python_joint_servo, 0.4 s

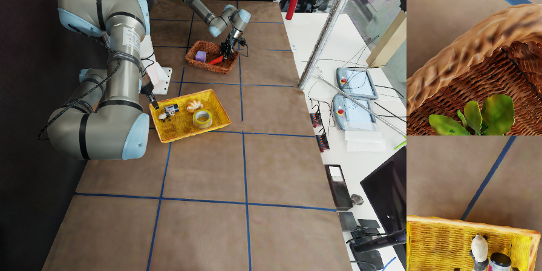R joints -14 -122 145 -67 71 249, 117 -350 156, 14 8 -99, -51 86 0, 60. L joints -45 -125 -74 -104 -148 -82, 472 219 38, -41 -23 -88, 49 -87 0, 37. Camera 425 -1136 1004, -4 57 -82, 100 6 -1
right.servo_j([-0.236, -2.134, 2.539, -1.167, 1.241, 4.339])
right.gripper.move(0.060)
left.servo_j([-0.790, -2.189, -1.292, -1.815, -2.587, -1.437])
left.gripper.move(0.037)

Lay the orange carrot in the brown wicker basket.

right.servo_j([-0.211, -2.106, 2.494, -1.138, 1.261, 4.281])
right.gripper.move(0.059)
left.servo_j([-0.790, -2.189, -1.294, -1.813, -2.587, -1.437])
left.gripper.move(0.059)
